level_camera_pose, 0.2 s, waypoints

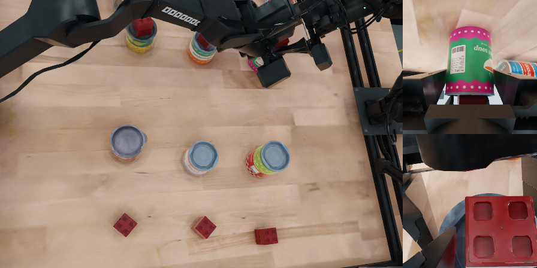R 337 603 411, -67 72 -17, -24 0 97, 40. L 331 640 409, 68 67 30, -41 1 91, 63. Camera 697, 25 93 28, 97 -26 0
R584651353433572483476500597040 L583660352568567530459501591063

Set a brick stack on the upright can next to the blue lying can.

R586646353432572483475500597041 L583660352568567530459501591080
